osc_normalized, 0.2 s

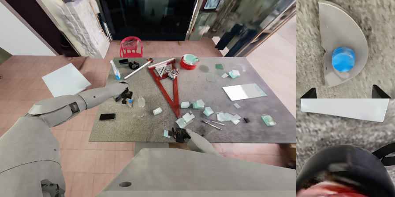R 223 -221 26, 1 -2 -100, 99 -17 2, 72. L 585 268 102, 0 0 -100, 13 99 0, 49. Base. Camera 161 61 884, 47 0 -88, 0 -100 0

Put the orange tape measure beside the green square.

[-0.009, 0.014, -0.018, 0.017, 0.007, 0.016, -1.00, 0.000, 0.000, 0.000, 0.000, 0.000, 0.000, -0.12, 0.000, 0.000, 0.000]
